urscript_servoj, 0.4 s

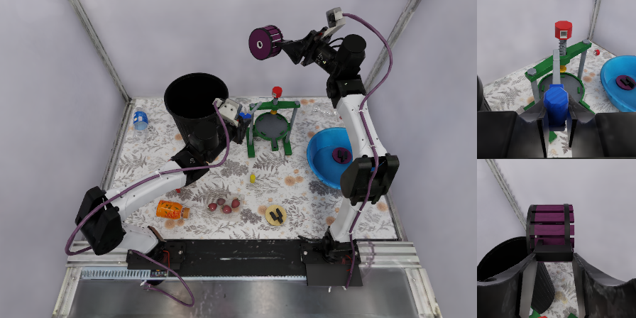R joints 5 107 111 7 -38 24, 525 -142 468, 72 68 15, 69 -67 -28, 42. L joints -46 80 60 21 -9 -1, 345 -7 334, 81 -59 2, -59 -81 2, 16. Camera -177 8 961, 51 1 -86, 1 -100 -1
servoj([0.0816, 1.8690, 1.9435, 0.1213, -0.6640, 0.4178]) # right
rq_move(133) # right
servoj([-0.8026, 1.3931, 1.0499, 0.3583, -0.1640, -0.0191]) # left
rq_move(209) # left

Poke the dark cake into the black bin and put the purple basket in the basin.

servoj([-0.0202, 1.7211, 1.9006, -0.2104, -0.6385, 0.2537]) # right
rq_move(255) # right
servoj([-0.8298, 1.5259, 1.1001, 0.4908, -0.1866, -0.0029]) # left
rq_move(255) # left
